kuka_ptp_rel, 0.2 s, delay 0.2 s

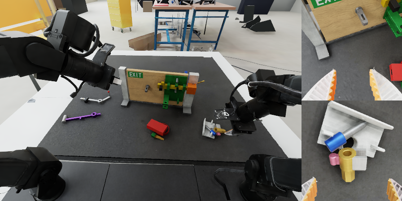R joints -6 62 31 -40 -12 -101, 221 -288 83, 36 14 -92, 93 1 36, 63. L joints -30 57 50 -33 -2 -1, 269 128 244, 66 -37 -65, -50 -87 -1, 29. Camera -123 -2 487, 76 2 -65, 2 -100 0

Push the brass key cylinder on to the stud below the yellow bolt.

R: PTP_REL {A1 -0.33, A2 -0.23, A3 0.02, A4 -0.12, A5 0.03, A6 -0.48}
R: GRIP(63.6)
L: PTP_REL {A1 0.11, A2 -0.12, A3 0.04, A4 0.16, A5 0.09, A6 -0.03}
